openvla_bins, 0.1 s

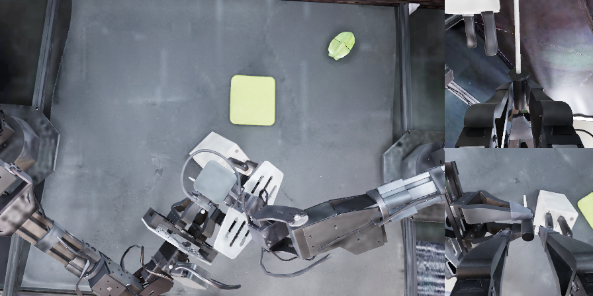R -4 83 733, -48 -14 86, 54 -82 17, 31. L -20 79 759, 61 -79 5, -67 -55 -51, 15. Camera 973, 1 -20 -98

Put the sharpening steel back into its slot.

128 128 128 128 128 128 0 128 128 128 128 128 128 0
